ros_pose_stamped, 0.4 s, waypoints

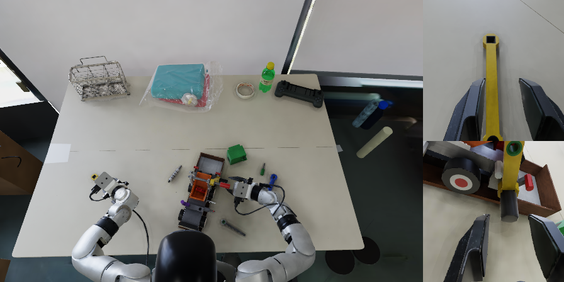R 329 -119 51, 47 76 -45, 86 -28 44, 37. L 341 329 45, 53 63 -58, 78 -62 4, 33. Camera -5 -37 995, 48 -2 -88, -3 -100 1
right_pose: {position: {x: 0.3290, y: -0.1195, z: 0.0506}, orientation: {x: -0.616, y: -0.587, z: -0.509, w: 0.130}}
right_gripper: {position: 0.0371}
left_pose: {position: {x: 0.3410, y: 0.3290, z: 0.0450}, orientation: {x: -0.795, y: -0.394, z: -0.422, w: 0.185}}
left_gripper: {position: 0.0335}

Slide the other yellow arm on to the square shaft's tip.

right_pose: {position: {x: 0.3289, y: -0.1193, z: 0.0505}, orientation: {x: -0.616, y: -0.587, z: -0.509, w: 0.130}}
right_gripper: {position: 0.0381}
left_pose: {position: {x: 0.3375, y: 0.3348, z: 0.0365}, orientation: {x: -0.802, y: -0.403, z: -0.395, w: 0.194}}
left_gripper: {position: 0.0342}
